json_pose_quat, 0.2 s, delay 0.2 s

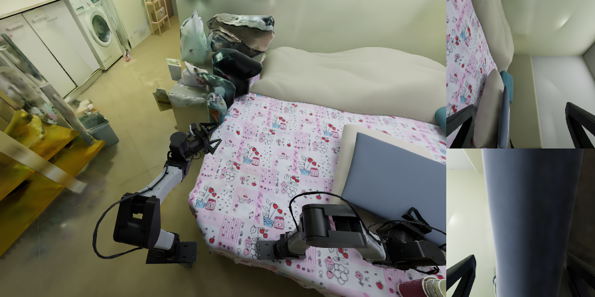R 64 -631 209, 71 -69 -13, -11 8 -99, 94. L 400 31 304, 59 -81 5, 0 6 100, 98. Camera -120 15 852, 62 -1 -78, -2 -100 0
{"right": {"position": [0.064, -0.631, 0.209], "rotation": [0.251, -0.298, 0.691, -0.609], "gripper": 0.094}, "left": {"position": [0.400, 0.031, 0.304], "rotation": [0.692, 0.653, 0.224, 0.211], "gripper": 0.098}}

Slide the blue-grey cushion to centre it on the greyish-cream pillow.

{"right": {"position": [0.048, -0.618, 0.202], "rotation": [0.265, -0.293, 0.683, -0.615], "gripper": 0.080}}
